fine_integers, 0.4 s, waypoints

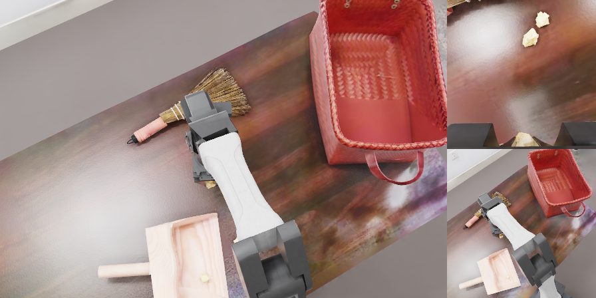R 356 -150 68, 11 -4 -99, -68 -73 -5, 20. Camera 162 14 1005, 23 -24 -94, -72 -69 0
35562,-15022,6779,-29140,11447,-1802,1997

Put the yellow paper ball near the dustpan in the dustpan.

27638,-6789,6282,-28207,12260,-838,1665
